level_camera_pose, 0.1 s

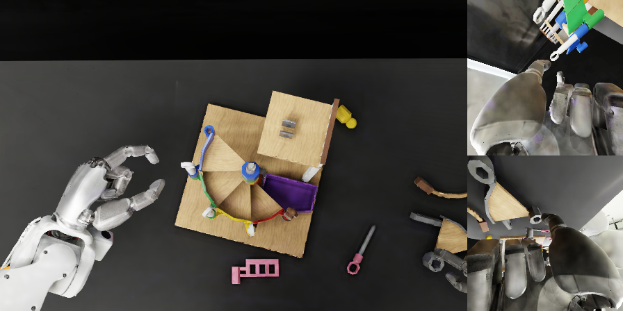R 394 982 -5, -33 93 15, 48 31 -82, 33, tips -50 -73 197, -47 -114 197, -26 -77 96, -8 -80 90, 10 -86 79. L -123 812 140, 94 22 26, -27 0 96, 26, tips -47 78 193, -45 112 193, -25 79 99, -6 81 93, 14 87 84. Camera 1030, 0 98 20, 100 0 0
R598745249467593515548531418033t500500500i500500500m500500500r500500500l500500500 L469703285594522526473500596026t500500500i500500500m500500500r500500500l500500500

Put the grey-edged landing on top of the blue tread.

R598745249467593515548531418036i500501500 L469703285594522526473500596029
